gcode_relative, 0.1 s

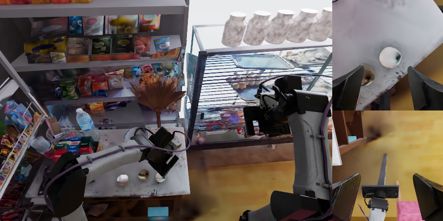R 271 -356 304, 45 1 -89, 0 -100 -1, 87. L 252 20 88, 25 -30 -92, -74 -67 2, 73. Camera -106 -11 825, 70 0 -71, -2 -100 -1

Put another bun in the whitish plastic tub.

T2 G91 G1 X-0.8 Y-0.2 Z-0.4 A0.0 B0.0 C0.0 S73.3
